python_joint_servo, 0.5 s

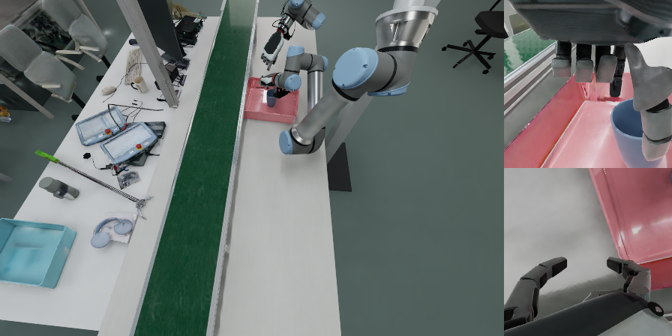R joints 32 -64 137 -253 -92 -127, 387 -214 171, 4 -21 -98, 49 85 -17, 51, tips 19 103 195, 20 169 191, 5 133 125, -17 130 124, -39 129 119. L joints -21 -136 -120 67 91 128, 382 -5 141, 1 3 -100, 46 -89 -2, 91, tips -29 75 200, -30 179 198, -13 128 130, 9 128 128, 30 129 121. Camera 438 1043 1105, 3 -45 -89, -100 -6 0
right.servo_j([0.563, -1.111, 2.389, -4.407, -1.602, -2.215])
right.gripper.move(0.051)
right.move_thumb(0.019, 0.103, 0.195)
right.move_index(0.020, 0.169, 0.191)
right.move_middle(0.005, 0.133, 0.125)
right.move_ring(-0.017, 0.130, 0.124)
right.move_little(-0.039, 0.129, 0.119)
left.servo_j([-0.370, -2.374, -2.090, 1.166, 1.593, 2.232])
left.gripper.move(0.091)
left.move_thumb(-0.029, 0.075, 0.200)
left.move_index(-0.030, 0.179, 0.198)
left.move_middle(-0.013, 0.128, 0.130)
left.move_ring(0.009, 0.128, 0.128)
left.move_little(0.030, 0.129, 0.121)

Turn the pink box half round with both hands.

right.servo_j([0.365, -0.876, 2.260, -4.702, -1.510, -2.509])
right.gripper.move(0.050)
right.move_thumb(0.019, 0.102, 0.195)
left.servo_j([-0.574, -2.504, -1.906, 1.493, 2.034, 2.760])
left.gripper.move(0.064)
left.move_thumb(-0.028, 0.085, 0.200)
left.move_index(-0.029, 0.172, 0.197)
